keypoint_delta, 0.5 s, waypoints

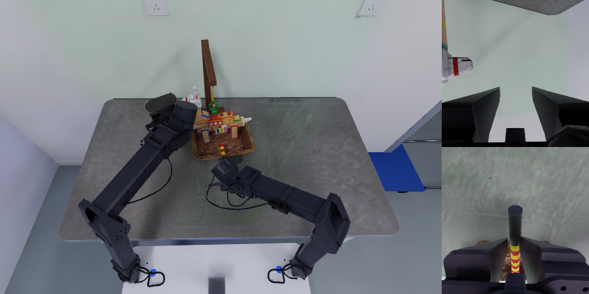R 39 829 394, -8 87 49, -99 0 -17, 14. L -186 593 555, -41 32 85, -90 1 -44, 37. Camera 955, 1 83 56, 100 -1 0

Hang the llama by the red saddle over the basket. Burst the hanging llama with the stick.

R494500500487500498515500503 L463527529481504481483506495
